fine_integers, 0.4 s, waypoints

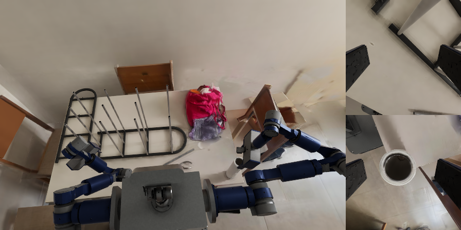R 204 -391 250, 2 11 -99, 95 -32 -1, 86. L 330 409 143, 31 2 -95, 65 -73 19, 86. Camera -122 -44 1228, 54 -2 -84, -8 -100 -3
20442,-39084,25042,-24843,-17888,-1274,8594,32965,40882,14325,28056,11060,4537,8600

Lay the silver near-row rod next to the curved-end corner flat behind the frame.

24246,-33425,27236,-24276,-12776,-4994,8588,32980,40882,14343,28068,11045,4515,8600
